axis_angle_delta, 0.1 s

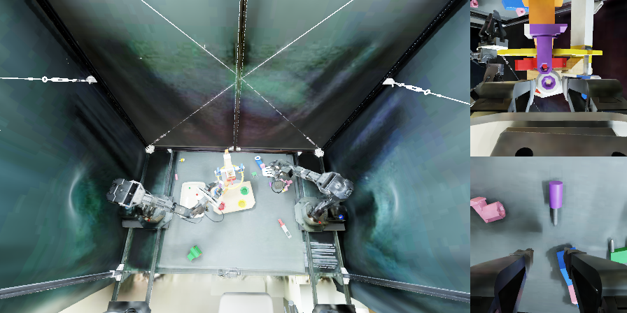R 238 -238 55, 8 0 -100, -12 99 -1, 29. L 116 76 220, 77 -59 -25, 61 79 1, 29. Camera -218 19 1240, 44 -2 -90, 1 -100 2

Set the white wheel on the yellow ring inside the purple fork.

right gripper: 2.9
left position: -0.4 -0.3 0.1; rotation: -0.81 0.13 -0.57 0.8; gripper: 0.0
